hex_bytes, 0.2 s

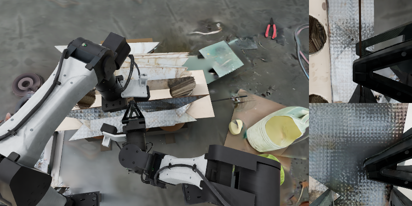R -39 565 219, -13 7 99, -3 -100 6, 55. L -72 548 224, 20 98 -4, 15 -7 -99, 2. Camera 724, 5 92 39, 100 -6 0

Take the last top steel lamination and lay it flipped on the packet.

81A80E7FF7F58068055458118047E57FB81382CFFF
